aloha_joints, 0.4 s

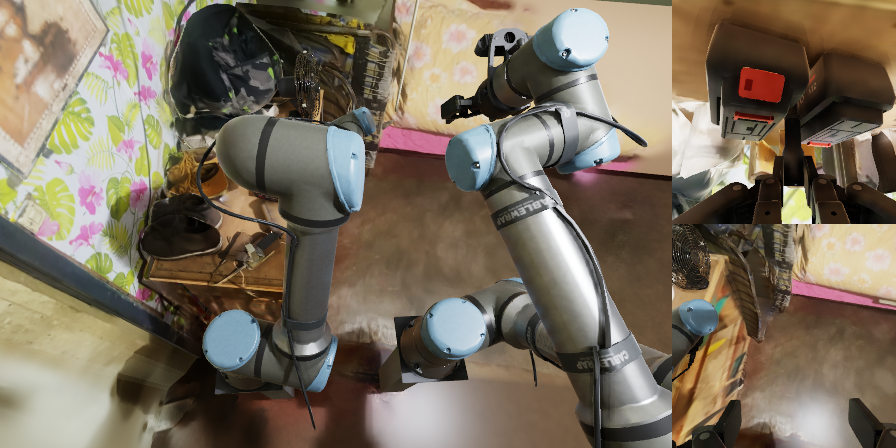R joints -72 -54 -112 -77 84 14, 375 -276 429, 48 2 -88, 3 -100 -1, 87. L joints -105 -121 -103 -68 145 64, 540 167 94, -1 83 -56, -100 -1 0, 19. Camera -169 31 988, 48 -3 -87, -5 -100 1
[-1.831, -2.109, -1.797, -1.178, 2.523, 1.109, 0.21, -1.259, -0.946, -1.952, -1.353, 1.468, 0.250, 0.99]

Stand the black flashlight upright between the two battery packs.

[-1.829, -2.115, -1.801, -1.170, 2.525, 1.112, 0.00, -1.259, -0.946, -1.952, -1.353, 1.468, 0.250, 0.99]
